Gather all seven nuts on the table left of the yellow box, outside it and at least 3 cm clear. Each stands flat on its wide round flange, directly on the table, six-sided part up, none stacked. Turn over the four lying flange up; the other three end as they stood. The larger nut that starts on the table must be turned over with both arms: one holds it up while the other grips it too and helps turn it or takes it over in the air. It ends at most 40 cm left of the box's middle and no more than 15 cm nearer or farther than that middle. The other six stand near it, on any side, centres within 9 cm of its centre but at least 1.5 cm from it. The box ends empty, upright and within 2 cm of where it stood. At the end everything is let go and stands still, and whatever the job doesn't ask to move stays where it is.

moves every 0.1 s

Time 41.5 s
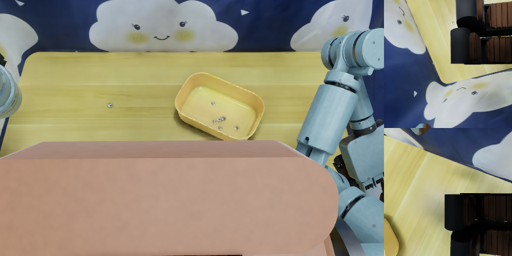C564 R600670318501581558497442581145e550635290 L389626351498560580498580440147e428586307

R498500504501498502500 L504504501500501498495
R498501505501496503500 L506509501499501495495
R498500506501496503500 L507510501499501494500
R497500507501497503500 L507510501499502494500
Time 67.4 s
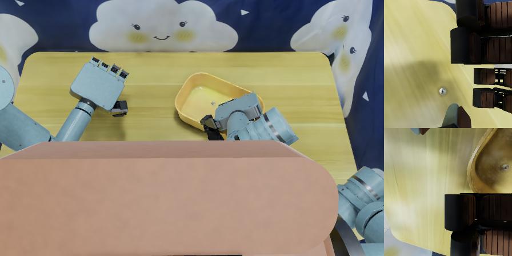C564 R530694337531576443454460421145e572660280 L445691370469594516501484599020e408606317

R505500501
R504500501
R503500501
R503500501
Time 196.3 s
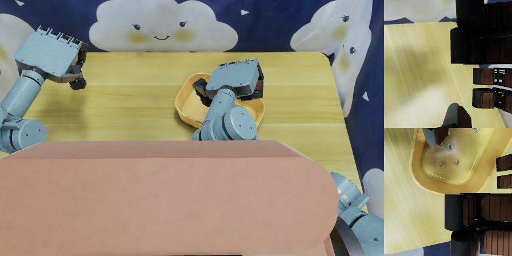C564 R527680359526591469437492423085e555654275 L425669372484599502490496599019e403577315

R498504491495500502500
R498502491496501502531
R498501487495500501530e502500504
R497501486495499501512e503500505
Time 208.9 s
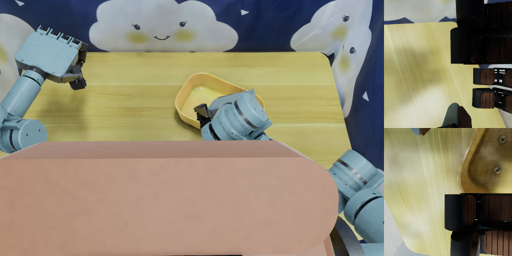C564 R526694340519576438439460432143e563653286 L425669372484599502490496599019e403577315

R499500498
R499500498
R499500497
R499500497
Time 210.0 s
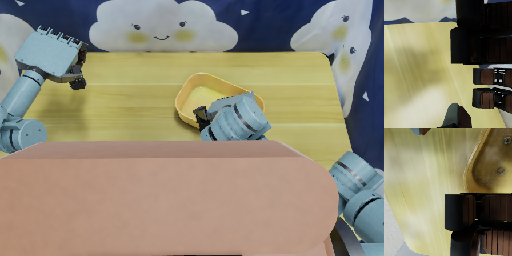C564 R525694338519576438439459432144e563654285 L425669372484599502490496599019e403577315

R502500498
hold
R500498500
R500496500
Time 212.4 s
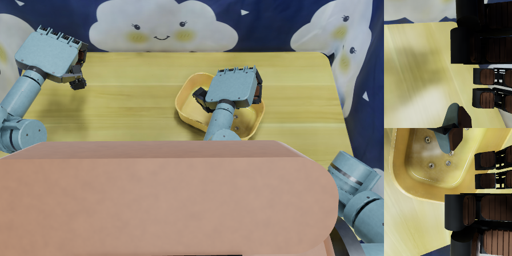C564 R528686362530595487438509422032e565656284 L425669372484599502490496599019e403577315

R501507508505500498488
R501511505504499499488e495505488
R501512505504500499500e494505485
R501515503503500499500
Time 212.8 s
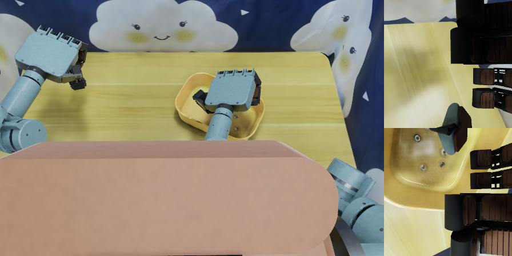C564 R528690365531595494439515422020e563657280 L425669372484599502490496599019e403577315

R501513504503499498500
R501511504
R500507502501500499500e491500491
R500506501e491501489
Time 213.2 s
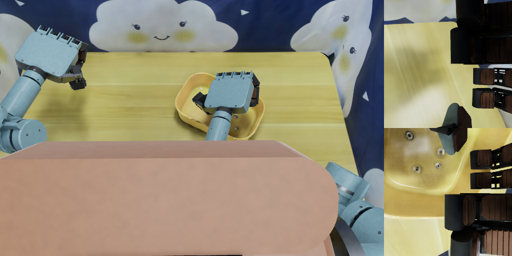C564 R528694367532595498440519423020e561657278 L425669372484599502490496599019e403577315

R500510499
R500509500
R500507500
R500507500
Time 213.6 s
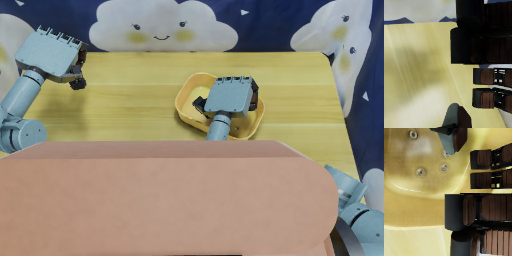C564 R528698366532595497439518423020e560657277 L425669372484599502490496599019e403577315

R500506500e493499494
R500505500e493499493
R500506499
R500505500
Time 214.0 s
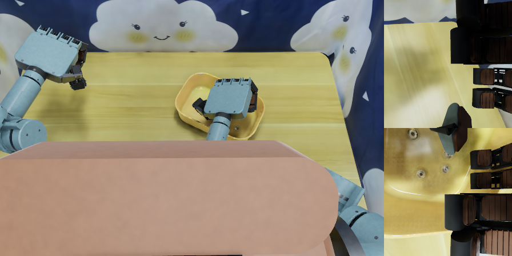C564 R528701366532595497439518423020e558657275 L425669372484599502490496599019e403577315

R500504500
R500503500
R500503500
R500503500
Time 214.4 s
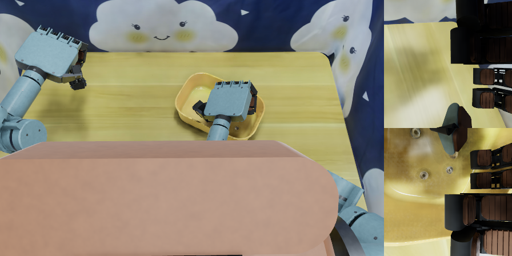C564 R528703366532595496439518423020e557656275 L425669372484599502490496599019e403577315

R500502500
R500502500
R500502501e494498496
R500502501e494498496
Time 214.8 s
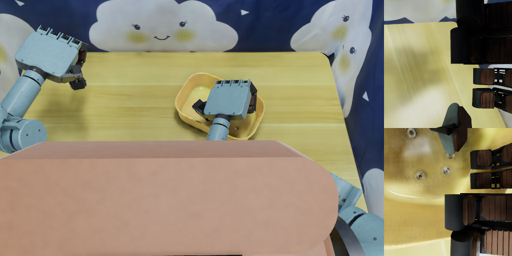C564 R528703367532595498439519423020e556656274 L425669372484599502490496599019e403577315

R500504498
R500502500
R500502500
R500502500
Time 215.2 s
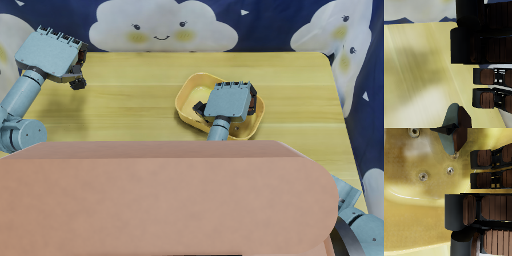C564 R528704366532595497439518423020e555656274 L425669372484599502490496599019e403577315

R500502500
R500502500
R499502500
hold
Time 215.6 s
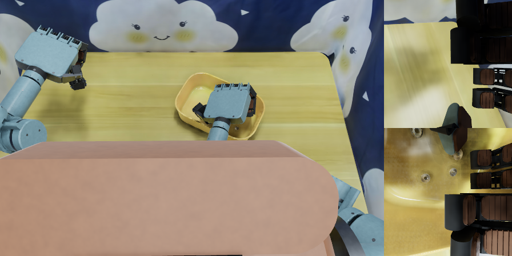C564 R528706366532595497439518423020e554655274 L425669372484599502490496599019e403577315

hold
hold
hold
R501500500
R502501500
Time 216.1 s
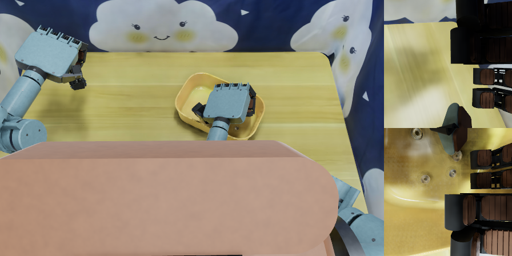C564 R528705366532595497439518423020e554655274 L425669372484599502490496599019e403577315

R502502499
R502501499
R502501499
R502501499
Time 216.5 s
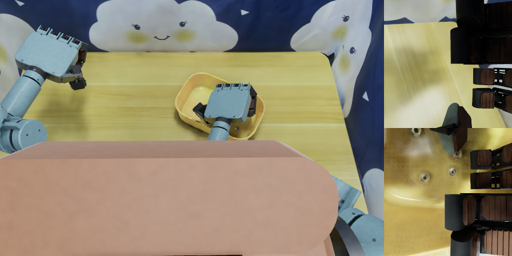C564 R528705366532595497439518423020e555656274 L425669372484599502490496599019e403577315

R502501499500499500500
R502501499
R503502499
R502501500
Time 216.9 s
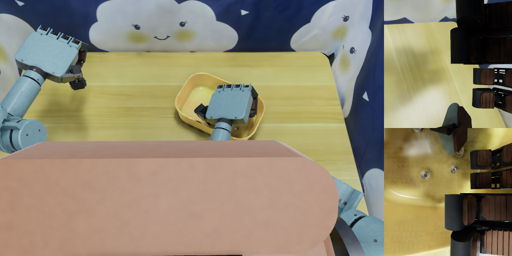C564 R529706365532595498440518422020e557657273 L425669372484599502490496599019e403577315

R501501500
R501501500
R501502500
R500502499
R500502499
